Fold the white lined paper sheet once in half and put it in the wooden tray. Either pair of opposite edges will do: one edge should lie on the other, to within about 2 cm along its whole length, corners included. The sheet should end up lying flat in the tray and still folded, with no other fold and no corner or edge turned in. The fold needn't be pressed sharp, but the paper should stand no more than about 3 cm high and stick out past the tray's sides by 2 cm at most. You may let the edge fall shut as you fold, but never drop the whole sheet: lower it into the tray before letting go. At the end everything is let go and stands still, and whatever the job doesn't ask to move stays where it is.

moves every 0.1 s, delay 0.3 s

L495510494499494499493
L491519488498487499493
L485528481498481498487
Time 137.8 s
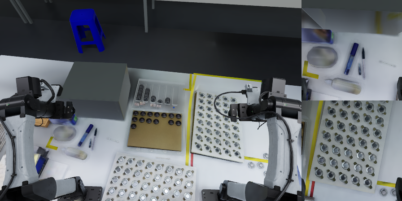C555 R593663345499589545600501500098 L403660348501588548600500499098

L480528478500476499491
L477527479501473499487
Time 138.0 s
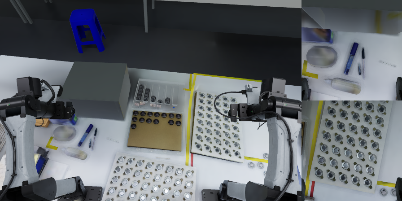C555 R593663345499589545600501500098 L403662348501588547600499500094

L477527480501472500491
L476528482500471500486
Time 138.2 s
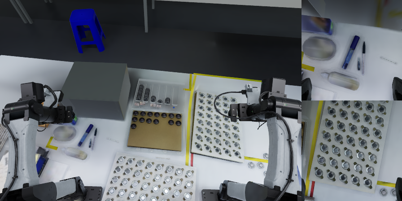C555 R593663345499589545600501500098 L402668344499590543600497509086

L476530481500471500491
L475530480500471499487
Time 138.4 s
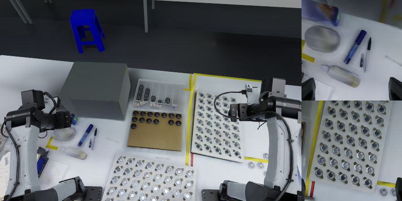C555 R593663345499589545600501500098 L399674340494591542598497521077

L475529480500471500491
L476529480500471500486
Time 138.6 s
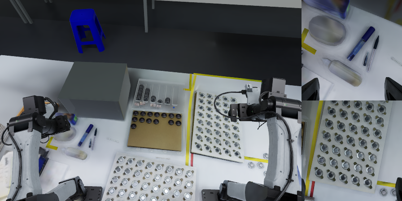C555 R593663345499589545600501500098 L396679336490592539594496534069

L477530480500472500491
L477531478499472500487
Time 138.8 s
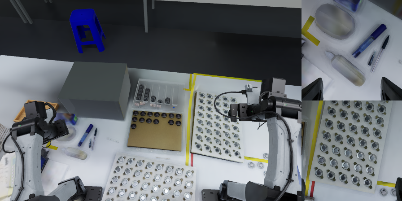C555 R593663345499589545600501500098 L393685333486593535588496546061

L476531478499472501491
L477533479499472501489
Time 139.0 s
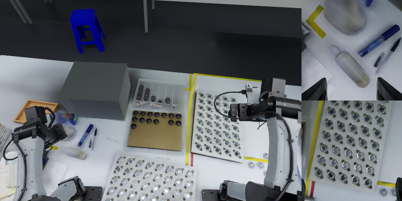C555 R593663345499589545600501500098 L390691329482593531581496558052

L478536480499472501494
L479541481499472501494
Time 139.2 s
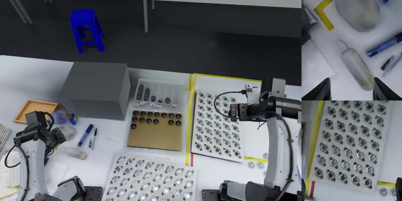C555 R593663345499589545600501500098 L387697326480594527573496568044

L480544483499472501500
L481546486499473502500
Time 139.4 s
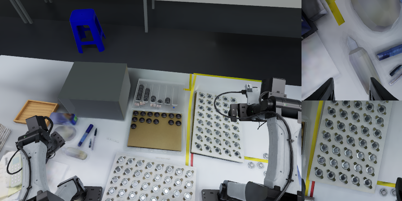C555 R593663345499589545600501500098 L385703322477595522563497577038

L482546489499475502500
L484536493500479503500
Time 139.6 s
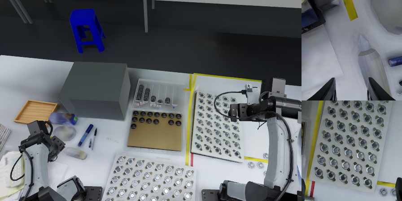C555 R593663345499589545600501500098 L383711319476596517552498585034

L484527495501483503500
L487512498502488504500
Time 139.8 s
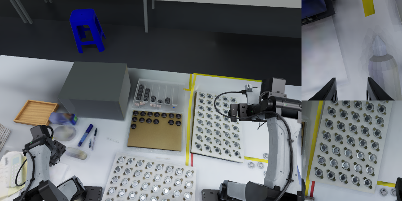C555 R593663345499589545600501500098 L381719316476596511542500591034

L490504499501492504500
L493500498500495503500
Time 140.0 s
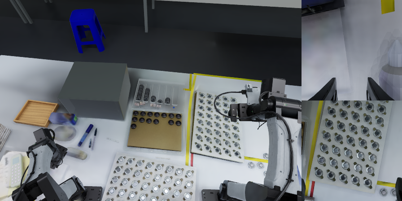C555 R593663345499589545600501500098 L380726315476597508533501594034

L495500496499497502500
L497501495498497502500
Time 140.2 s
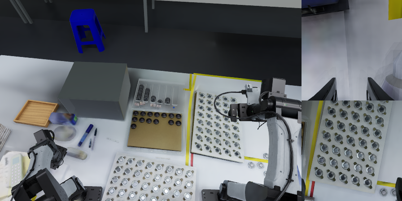C555 R593663345499589545600501500098 L379728315474596508528499596034

L497501494498498501500
L498501494498498501500
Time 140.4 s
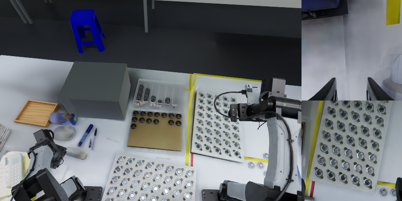C555 R593663345499589545600501500098 L378728316473596509527498596034

L499501495
L500501497
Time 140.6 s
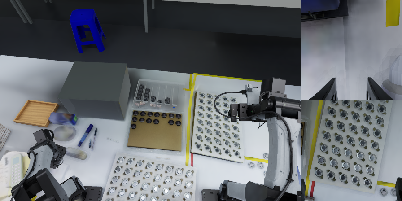C555 R593663345499589545600501500098 L377728316472596509526498596034

L501501498
L501501498
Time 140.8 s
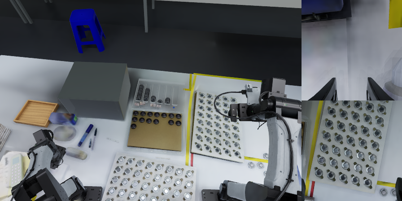C555 R593663345499589545600501500098 L377728315472596508525499597034

hold
hold
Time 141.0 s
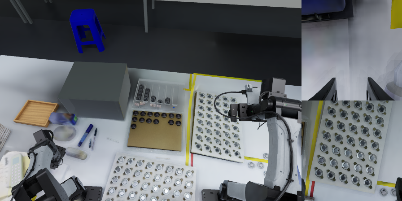C555 R593663345499589545600501500098 L377728315471595508525500597034

hold
hold
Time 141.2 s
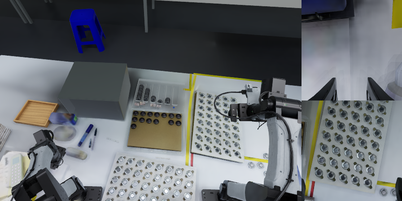C555 R593663345499589545600501500098 L377728315471595507525500597033

L499502500
L496504500
L494505500
L493506502
L493506504
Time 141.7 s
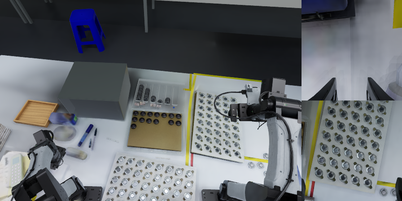C555 R593663345499589545600501500098 L377728314471596507524500597033

L492506505
L494507506
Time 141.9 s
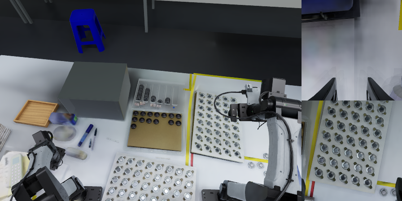C555 R593663345499589545600501500098 L376729313472596506523501597033

L496508506
L498508506
